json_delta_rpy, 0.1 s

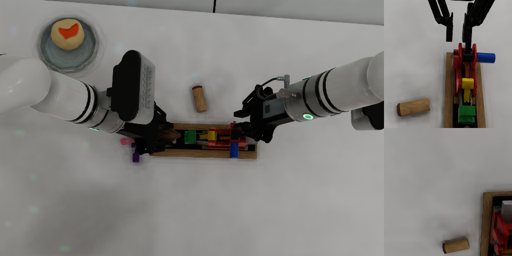R 346 -53 105, -1 49 -87, -100 -1 0, 14. L 327 75 49, 1 -49 -87, -100 -2 0, 26. Camera 159 19 910, 21 1 -98, 5 -100 0

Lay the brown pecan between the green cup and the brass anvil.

{"left": {"position": {"x": -0.2, "y": -0.6, "z": 0.2}, "grip": 0.36}}
